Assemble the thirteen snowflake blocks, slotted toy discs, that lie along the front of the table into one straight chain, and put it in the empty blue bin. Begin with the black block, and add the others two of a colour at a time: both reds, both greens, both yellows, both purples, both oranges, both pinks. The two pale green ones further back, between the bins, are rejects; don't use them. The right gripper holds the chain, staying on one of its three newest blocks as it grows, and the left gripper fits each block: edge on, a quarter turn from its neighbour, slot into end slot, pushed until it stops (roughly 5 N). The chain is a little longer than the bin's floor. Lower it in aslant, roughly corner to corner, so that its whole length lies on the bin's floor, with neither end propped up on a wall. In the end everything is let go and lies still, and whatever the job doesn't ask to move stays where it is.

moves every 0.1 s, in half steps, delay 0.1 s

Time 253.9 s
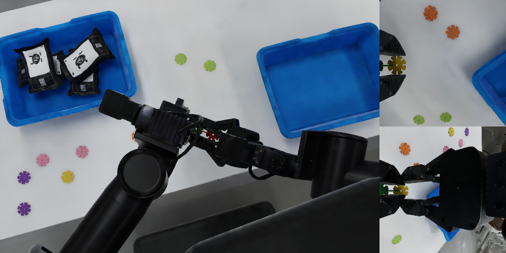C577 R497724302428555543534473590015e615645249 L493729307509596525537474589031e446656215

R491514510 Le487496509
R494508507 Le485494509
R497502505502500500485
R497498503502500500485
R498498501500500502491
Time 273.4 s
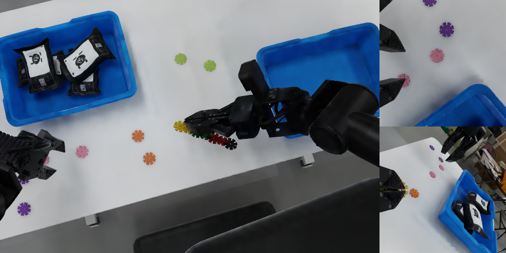C577 R498726304414550500529550582002e608647256 L417736285503600506539493592043e409633204

R500498508486502505499 L425522478495500503500
R499498504488502505499 L430522477493500502500
R499498504495500503499 L433524478493500504500
L446526485
L458526488497500503500
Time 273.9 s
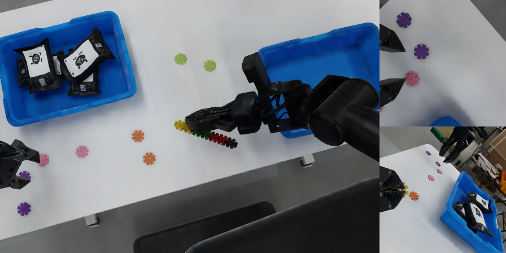C577 R498726306412548498528556578002e606647258 L400743279501600501540499592043e407631208

L467520490
L475516492498500501500
L483516494
L490516498
L494514499
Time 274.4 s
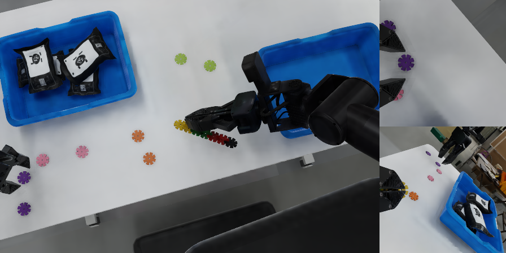C577 R498726305412548497528556578002e606647258 L396747278500600500540500592043e408632211

L494514499
L494514499
L495514497
L494510499
L498506500
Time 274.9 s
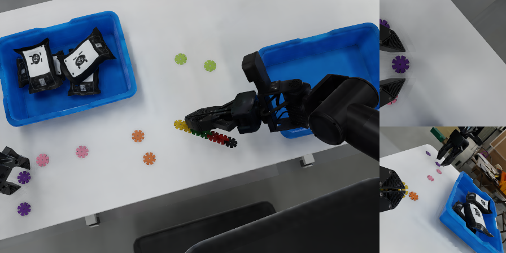C577 R498726305412548497528556578002e606647258 L394750277500600500540500592043e409633212

hold
hold
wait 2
L496508499
L494514501499502498500
L496514501
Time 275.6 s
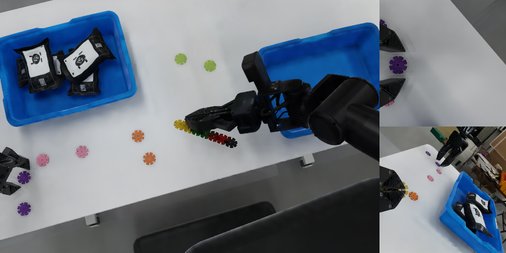C577 R498726305412548497528556578002e606647258 L394752277501600499541500591043e410634214

L497510505
L500506502
L502504500
L500502500500500500472
L502500500500500500472
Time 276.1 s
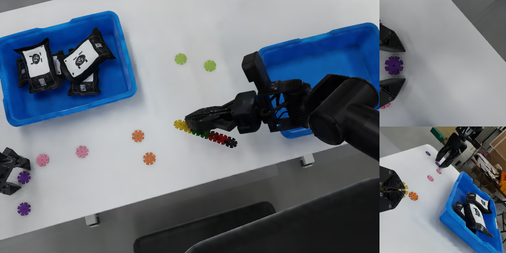C577 R498726305412548497528556578002e606647258 L393753278500600499541500591034e411634217

L502500500500500500478
L503502497500500500486
L503502497500500500486
L503502497500500500486
L508482500
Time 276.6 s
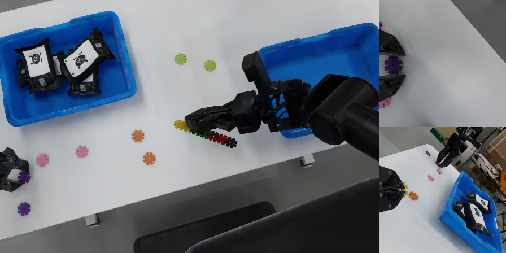C577 R498726305412548497528556578002e606647258 L393753278500600500541500591031e410633215

L512464501
L530446513511498497490
L549440520520498493490
L562456515521500491490
L561470513520500493490
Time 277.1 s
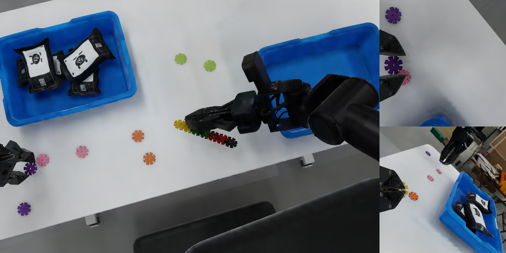C577 R498726305412548497528556578002e606647258 L405741284506599514539485591031e407631205

L557478512518498492490
L559480512518498492490
L560482517518498492490
L560486517516500494490e513514470
L560488517514500493490e519518474
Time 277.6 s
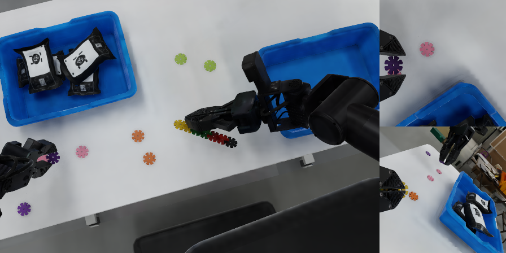C577 R498726305412548497528556578002e606647258 L418736289511595529537470588031e407630197

L571488521516498492490
L565490520516498492490
L568490519516498492490
L567490520516498494490
L569492521514500493490
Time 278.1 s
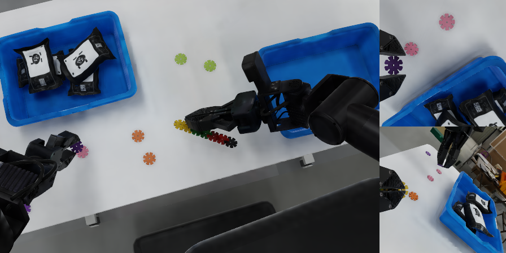C577 R498726305412548497528556578002e606647258 L434733296516589543533454582031e412635192

L567494520515500491490
L571494521516498492490
L568496519514498493490
L572496518515500491490
L571494521518498492490
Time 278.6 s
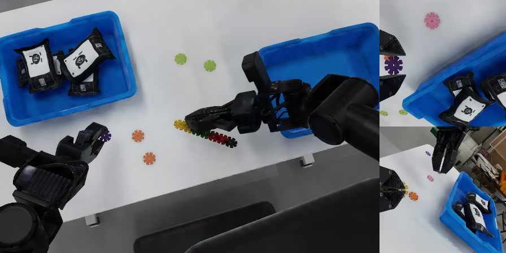C577 R498726305412548497528556578002e606647258 L450731302521581555530441575031e419641190

L568496517516498492490e544530488
L573498514517500490490
L569498519519498490490
L565502514516496492490
L561502511516498492490
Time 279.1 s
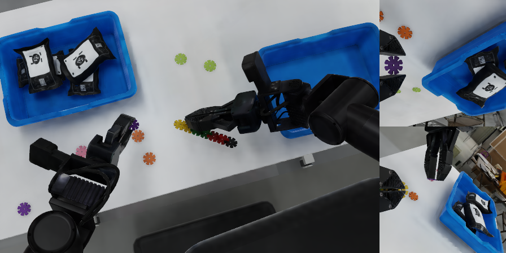C577 R498726305412548497528556578002e606647258 L467729307525568569524427564031e428647188

L554502507516498492490
L542502504514498493490
L534504502510498494490
L522504501507498496490
L520502501
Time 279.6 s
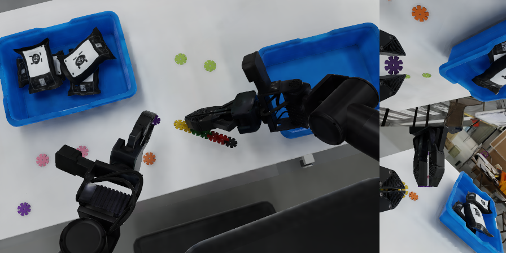C577 R498726305412548497528556578002e606647258 L477729309528557577519418554031e435650187

L517504498
L517502498
L513502497
L513502497
L515502497
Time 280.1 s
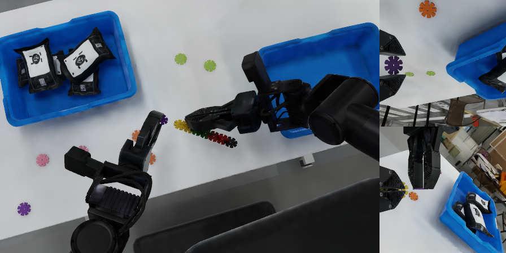C577 R498726305412548497528556578002e606647258 L481729309528557577519418554031e438652187

L513500499
L507500498
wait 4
L502502499
L504504499
L509502496
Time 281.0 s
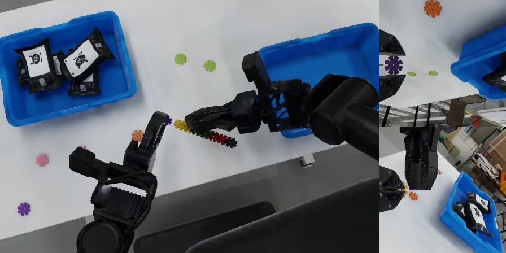C577 R498726305412548497528556578002e606647258 L483729309528557577519418554031e439652187

L509502496
L509500496
L509500496
L509500496
L509500496
